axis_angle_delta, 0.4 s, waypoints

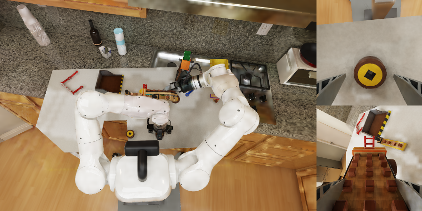R 446 -129 227, 5 86 -50, 38 -48 -79, 78. L 265 -83 50, 0 -1 -100, 7 100 -1, 75. Camera -117 -39 1085, 48 -3 -88, -3 -100 2

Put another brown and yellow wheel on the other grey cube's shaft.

right rotation: 0.94 0.22 0.25 0.1; gripper: 3.6
left position: -0.1 0.0 -1.6; rotation: 0.64 0.29 -0.71 0.3; gripper: 7.6
